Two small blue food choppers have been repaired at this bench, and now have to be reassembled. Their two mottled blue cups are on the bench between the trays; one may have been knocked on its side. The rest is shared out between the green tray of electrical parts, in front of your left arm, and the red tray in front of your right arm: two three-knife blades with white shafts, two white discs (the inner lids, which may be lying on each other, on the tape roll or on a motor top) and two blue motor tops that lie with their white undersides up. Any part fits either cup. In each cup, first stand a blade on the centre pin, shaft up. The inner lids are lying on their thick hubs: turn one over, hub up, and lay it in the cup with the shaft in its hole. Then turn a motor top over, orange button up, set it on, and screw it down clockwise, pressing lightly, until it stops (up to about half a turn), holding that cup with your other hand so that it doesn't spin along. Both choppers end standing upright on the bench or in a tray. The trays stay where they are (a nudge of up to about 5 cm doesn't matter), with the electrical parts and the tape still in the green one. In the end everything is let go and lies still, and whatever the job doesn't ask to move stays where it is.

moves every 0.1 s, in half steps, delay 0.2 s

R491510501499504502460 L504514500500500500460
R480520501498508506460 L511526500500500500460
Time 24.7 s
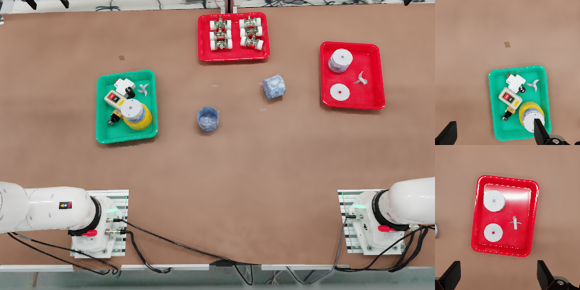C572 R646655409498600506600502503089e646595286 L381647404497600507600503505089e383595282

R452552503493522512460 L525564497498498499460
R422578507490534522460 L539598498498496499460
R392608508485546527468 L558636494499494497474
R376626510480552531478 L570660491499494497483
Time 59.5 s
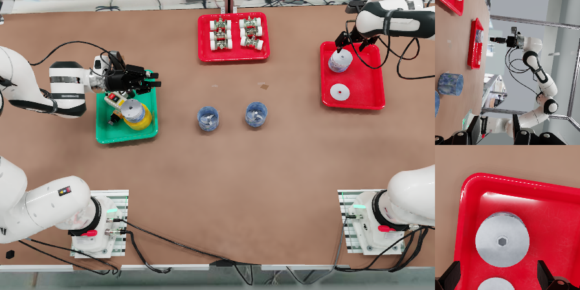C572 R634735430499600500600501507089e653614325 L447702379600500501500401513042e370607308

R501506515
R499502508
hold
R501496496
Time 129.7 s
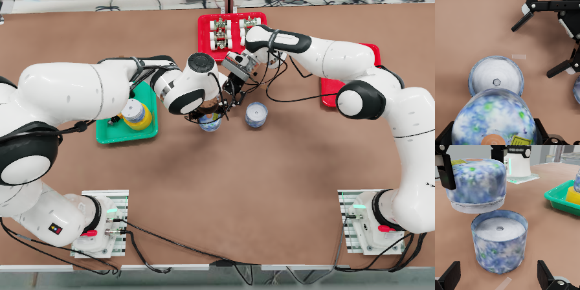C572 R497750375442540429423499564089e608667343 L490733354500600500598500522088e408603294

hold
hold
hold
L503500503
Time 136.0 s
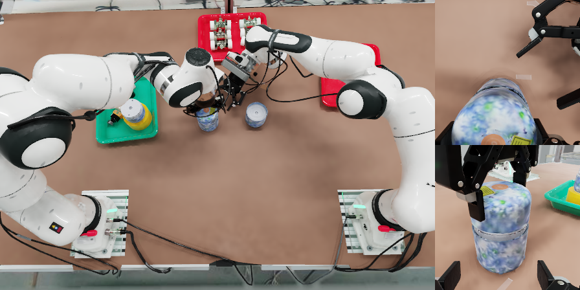C572 R497750375442540429423500564089e608666343 L487741363500600499598500521088e410608302

L502510501
L500510500
L500510500
L501510498
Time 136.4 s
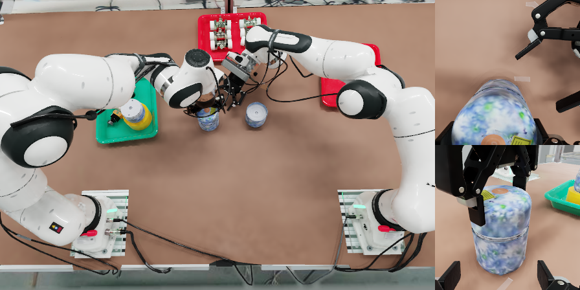C572 R497750375442540429423500564089e608666343 L488742364500600500598500522088e411608302

L501510498
L501510498
L501510498
L501510498
L501510498
L501510498
R493504491 L501510498
R486510482 L501510498
R475516471 L501510498
R466524461 L501510498
R464528460 L501510498
R465528463 L501510498
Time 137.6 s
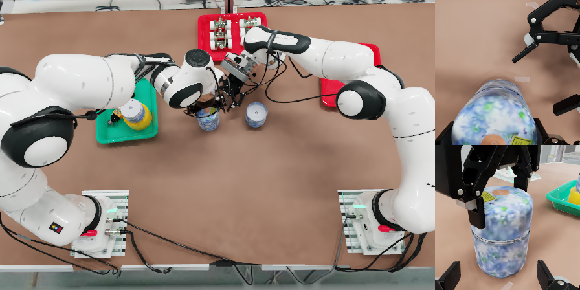C572 R495750372443541429422500563089e607667343 L488742364500600500598500522088e411608302

R468526466 L501510498
R469522469 L501510498
R468520471 L501510498
R467518470 L501510498
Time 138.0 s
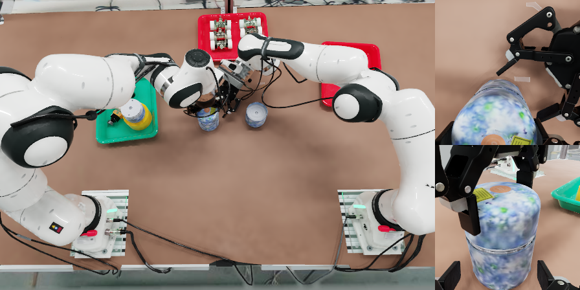C572 R492754367444542428421501562089e604667341 L488742364500600500598500522088e411608302

R465516469499504504500 L501510498
R465516467499504504500 L501510498
R470514473498506506500 L501510498
R473510481498506506500 L501510498
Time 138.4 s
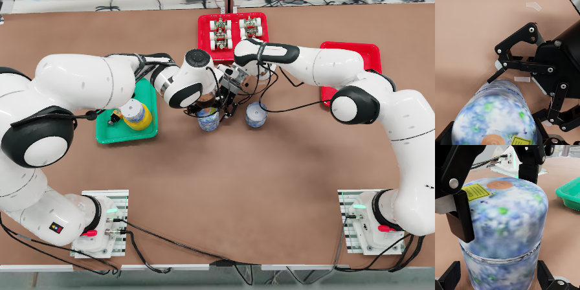C572 R489757363445543428421501561089e602668340 L488742364500600500598500522088e411608302

R482506487496506505500 L501510498
R486502492496506505500 L501510498
R487502495496506505500 L501510498
R487502495496506505500 L501510498
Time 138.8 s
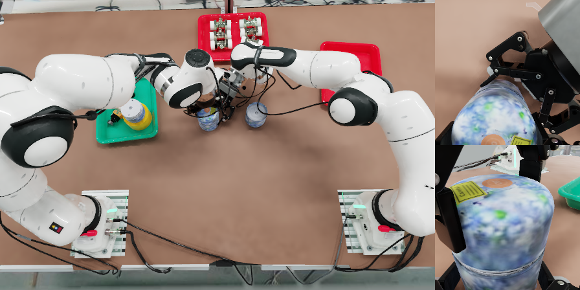C572 R487758361445543428421501561089e601668340 L488742364500600500598500522088e411608302

R487502495496506505500 L501510498
R487502495498506506500 L501510498
R491500496 L501510498
R497498497 L501510498
R502496501 L501510498
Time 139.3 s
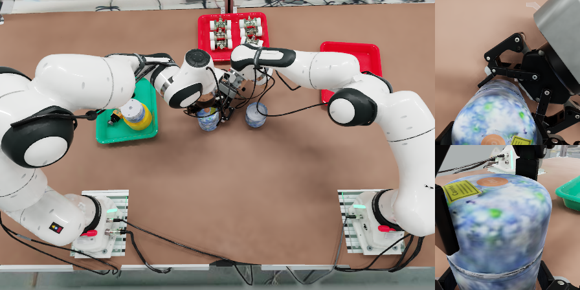C572 R485758361443541429423502563089e601669340 L488742364500600500598500522088e411608302

R503494503 L501510498
R503494503 L501510498
R503494503 L501510498
R504496501 L501510498
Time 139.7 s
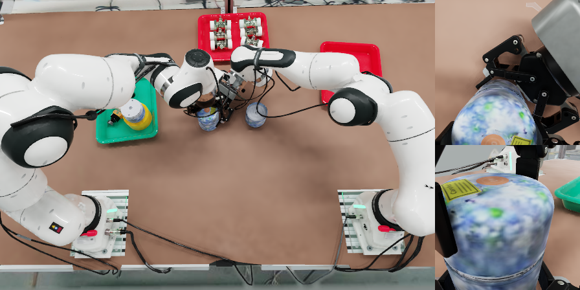C572 R485758361442540429423500564089e601669340 L488742364500600500598500522088e411608302

R502496501 L500510496
R503496499 L500510496
L500510496
L500510496
L500510496
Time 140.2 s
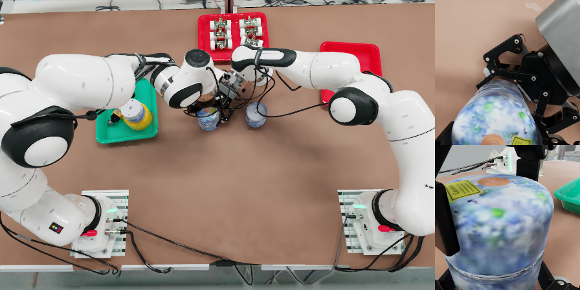C572 R485758361442540429423500564089e602668340 L488742364500600500598499522088e411608302

L500510496
L500510496
R503504499 L500510496
R502504501 L500510496
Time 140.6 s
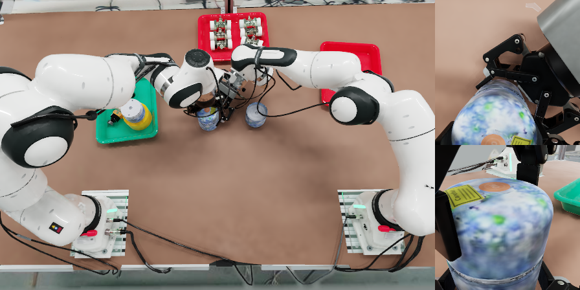C572 R485757361442540429423500564089e602668340 L488742364500600500598499522088e411608302

L500510496
L500510496
L500510496
R500502500500500500495 L500510496
R500502500500500500495 L500510496
R500502500500500500495 L500510496
L500510496
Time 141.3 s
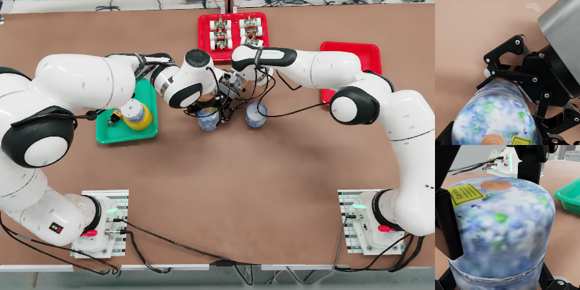C572 R485758361442540429423500564086e602668340 L488742364500600500598499522088e411608302

L500510496
L500510496
L500510496
L500510496
L500510496
L500510496
L500510496
L500510496
L500510496499510502490
L500510496499520502490
L501510496499548502490
L501512498497572501490
L501512498497590501490
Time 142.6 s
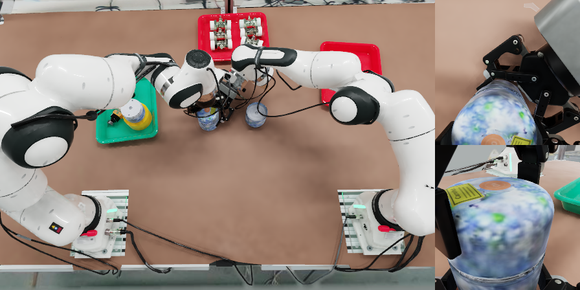C572 R485758361442540430423500564086e602668340 L488742364500600501599500515088e411608302

L501512498496598500490
L501512498496596500490
L501512498496594500490
L501512498496574500490
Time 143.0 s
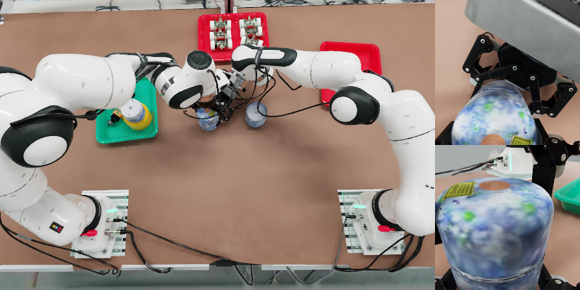C572 R485758361442540430423500564086e602668340 L488742364500600502596500470088e410608303

L499512497495554502490
L499512497495534502490
L499512497495520502490
L499512497495512502490
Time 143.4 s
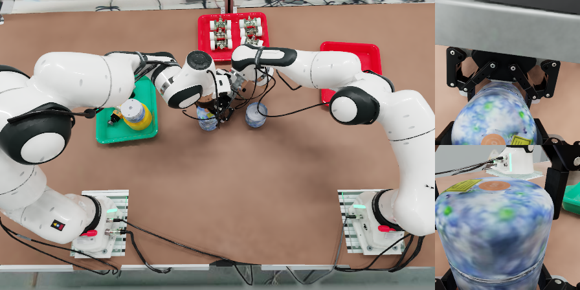C572 R485758361442540430423500564086e602668340 L488742364501600503583501444088e409608304

L499512497493508502490
L499510497493506502490
L498510499494506500490
L499510497494504500490
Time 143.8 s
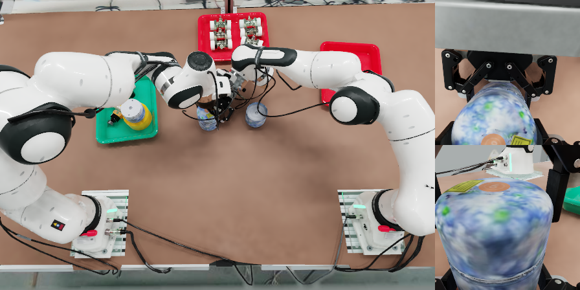C572 R485758361442540430423500564086e602668340 L488742364500600503581501441088e410609304

L499510497494504500490
L499510497493504502490
L499510497493504502490
L499510497493504502490
L499510497493504502490
L499510497493504502490
L499510497493514502490
L499510497493524502490
L499510497495550502490
L501510498495570502490
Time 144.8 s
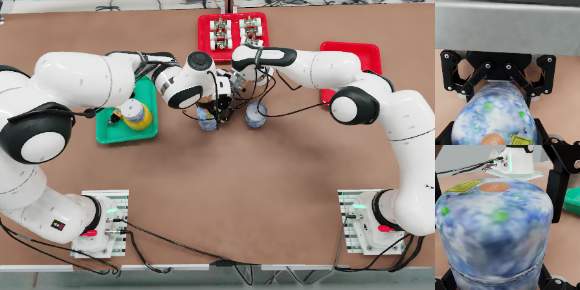C572 R485758361442540430423500564086e602668340 L488742364500600502578501438088e409609304

L500506500495588502490
L500504500495596502490
L500504500495594502490
L500504500495590502490
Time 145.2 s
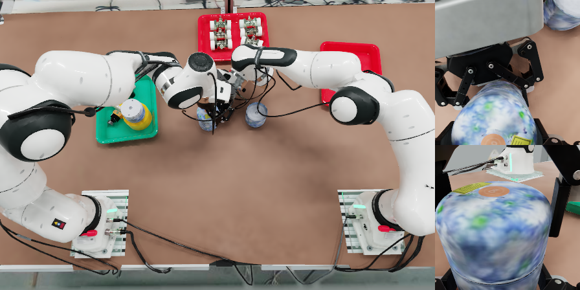C572 R485758361442540429423500564086e602668340 L488743364500600503549502413088e409609306

L499504502495566502490
L499504502495546502490
L499504502495528502490
L499504502495516502490
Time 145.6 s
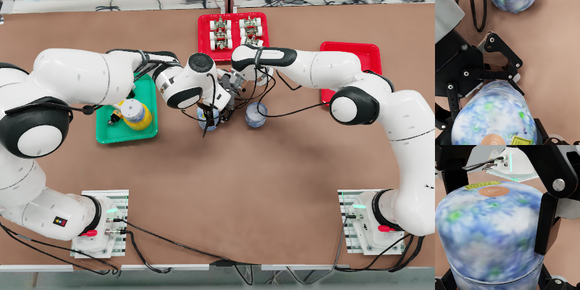C572 R485758361442540429423500564086e602668340 L488743363501600502515502401088e408610307

L499504502493510502490
L499504502493508502490
L499504502493508502490
L499504502493506502490
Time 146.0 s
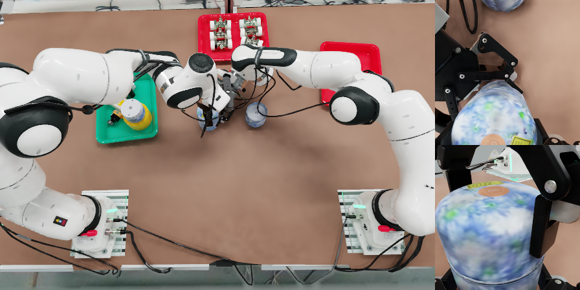C572 R485758361442540429423500564086e602668340 L488743363501600502511502401088e407610307

L499504502493506502490
L499504502493506502490
L499504502493506502490
L499504502495506502490
L499504502495506502490
L499504502495506502490
L499504502495506502490
L499504502495516502490
L499504502495526502490
L499504502495552502490
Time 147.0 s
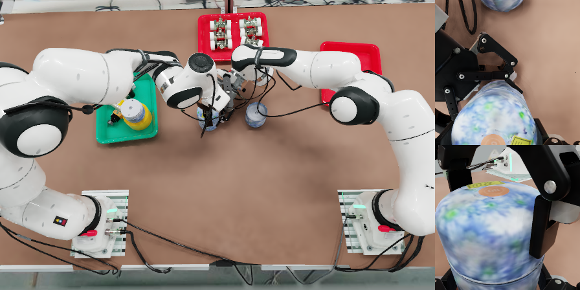C572 R485758361442540429423500564086e602668340 L488743363501600502510502401088e407610307

L499504502493572502490
L499504502493590502490
L499504502495598502490
L499502502495602502490
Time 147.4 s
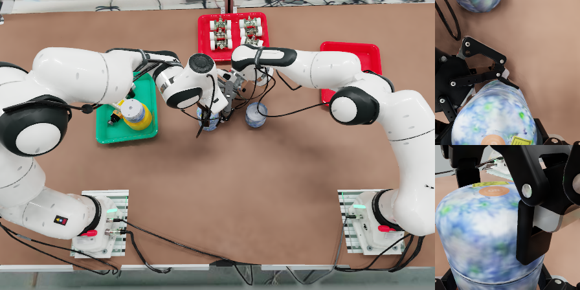C572 R485758361442540429423500564086e602668340 L488743363500600502480502402088e406610308

L499502502495602502490
L499502502495604502490
L499502502495604502490
L499502502495602502490
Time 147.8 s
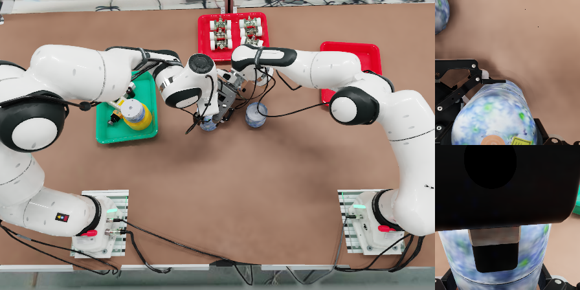C572 R485758361442540429423500564086e602668340 L488743363500600502435501424088e405611310

L499502502496600500490
L499502502496580500490
L499502502496568500490
L501500503496548500490
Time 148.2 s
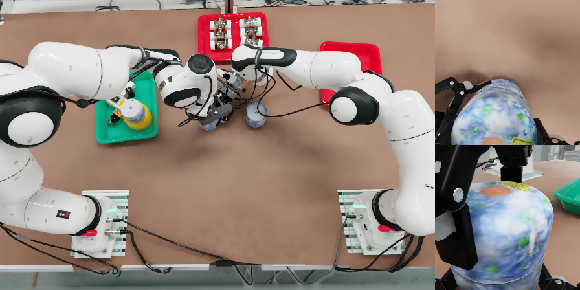C572 R485758361441541430423500564086e602668340 L488743363500600501409501460089e403611312

L501500503497534501490
L501500503497524501490
L502500505497522501490e487510518
R500500496 L502500505497520501490e487510518
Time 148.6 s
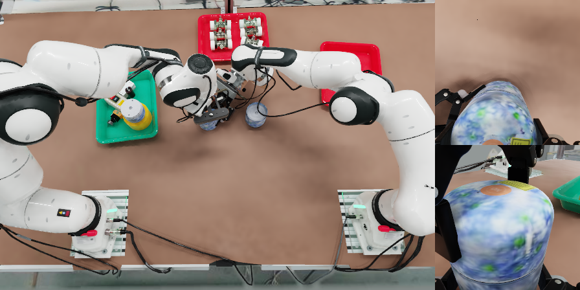C572 R485758361441541430423500564086e602668340 L488744363500600501404500472088e402612313

L502500505496518500490
R500500496 L502500505496516500490
R500500496 L502500505496514500490
R500500496 L502500505496514500490
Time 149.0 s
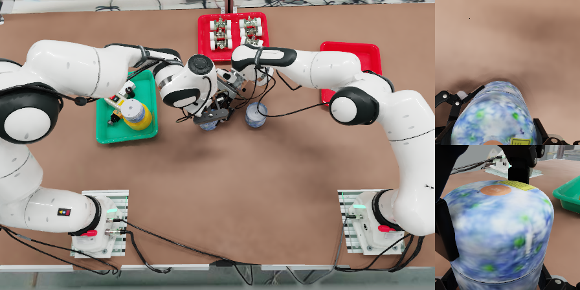C572 R485758361441541430423500564086e602668340 L488744363500600501404500473088e401612313

L502500505496514500490
R500500496 L502500505496514500490
L502500505496514500490
L502500505496514500490
L502500505496524500490
L500500504496534500490
L500500504497556501490
R500500496 L500500504497574501490
L500498504497566501490
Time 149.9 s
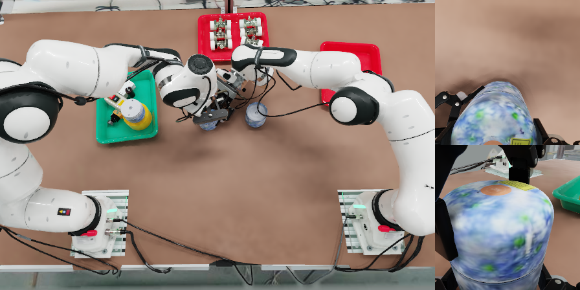C572 R485758361441541430423500564086e602668340 L488744363500600501402500480088e401612314

R500500496 L500498506496554500490
R500500496 L502498507496538499490
R500500496 L503498508498530499490
R500500494 L503498508498524499490
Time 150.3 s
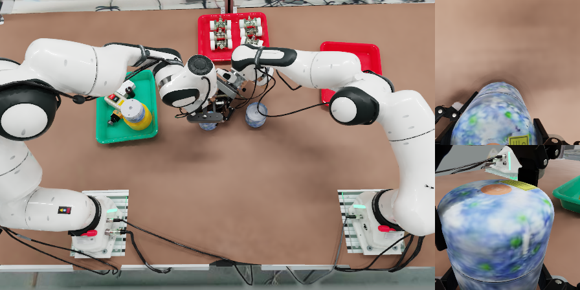C572 R485758361441541430423500564086e602668340 L487744362499600500400499500088e400613315

R500500494 L503498508498522499490
R500500496 L503496510498520499490
R500500496 L503496510498518499490
R500498496 L503496510498516499490
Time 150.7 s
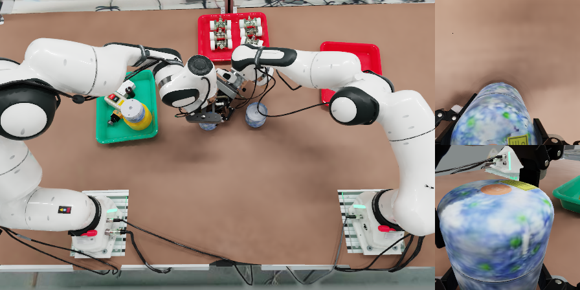C572 R485758361441541430423500564086e602668340 L487744362499600501400499504088e399613315

R500500494 L503496510498516499490
R500500496 L503496510498516499490
R500498496 L503496510498516499490
R500498496 L503496510496516499490
R500498496 L503496510496516499490
R500500496 L503496510496516499490
R500500496 L502498505498516499490
R499500497 L501500503498516499490
L501500503498516499514
L499500502498516499500
L499500502496516499500
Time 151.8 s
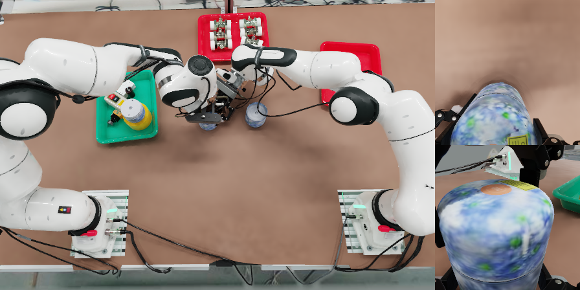C572 R485758361441541430423500564086e602668340 L487744362499600501400499504087e399613315

L499500502496516499500
R497500507 L501478503496524499500
R498500516 L500454506498536499500
R499500519 L499422508500546500500
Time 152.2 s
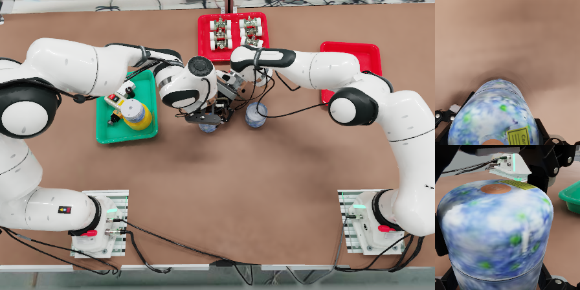C572 R485758359444540428421500562086e601668340 L487745361499600500401499511089e398613316

R499500519 L498396506500552500500
R499500519500504500504 L494378504502538501500
R499500519 L489368500501522503500
R503496525 L454394497500498506500
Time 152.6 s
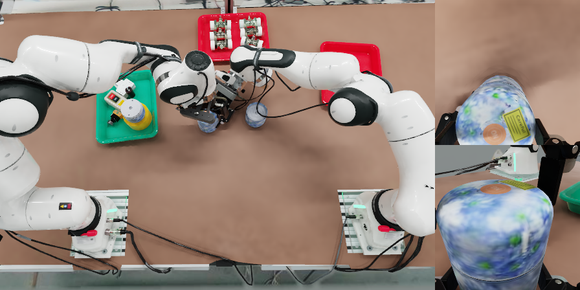C572 R485758359444540428421500562086e601669340 L489737363502600499406503533089e395611315

R505490526 L420422495501484509500
R519470539 L371454495499466508500
R531452553 L332476496499452508500
R548438565 L302488497501442509500
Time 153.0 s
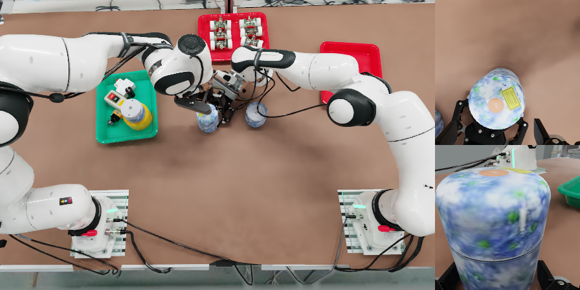C572 R487761362443541429422500563089e602670340 L484725364503600499404503529089e391605306

R557430574 L287494502505438508500
R561420569493510497500 L281496501508434512500
R561414558488518493500 L280494503509434514500
R564396535471538487500 L284492505511432517500
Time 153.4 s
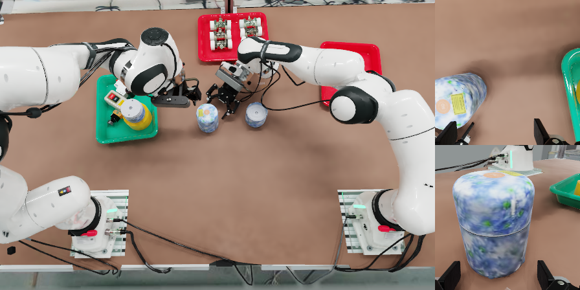C572 R494756372441541430423499564089e606669342 L458725365506600494400506498089e390598290

R567378511455556483500 L292486506509432514500
R577360495438574478500 L314484505509438510500
R593352480428582476500 L334486503507442505500
R606348470418584479500 L380488501506456502500
